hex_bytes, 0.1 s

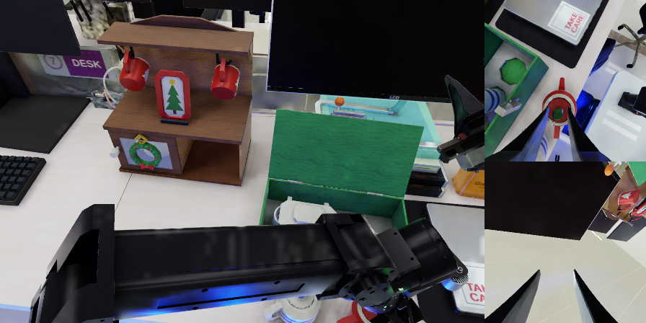R 280 220 356, -31 -20 93, -90 38 -22, 46. L 216 517 195, 44 88 16, 35 0 -94, 30. Camera 607, 0 72 69, 100 0 0

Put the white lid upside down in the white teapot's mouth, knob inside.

8008008008008008007657CB7B376A800800800A64
